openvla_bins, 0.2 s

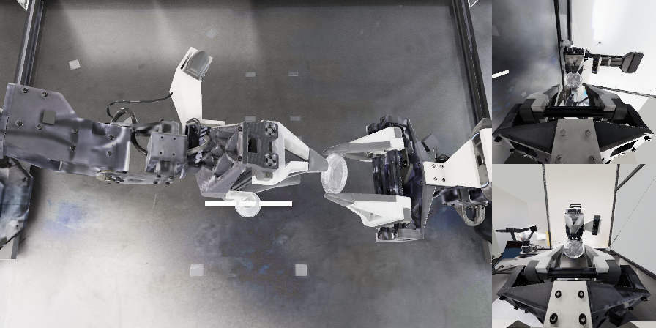R 104 11 483, -95 -9 -31, 0 -96 28, 47. L 66 8 476, 94 10 32, 33 -25 -91, 59. Camera 691, -1 -28 -96

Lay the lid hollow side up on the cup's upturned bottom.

123 128 125 129 128 128 157 128 128 129 128 128 128 255
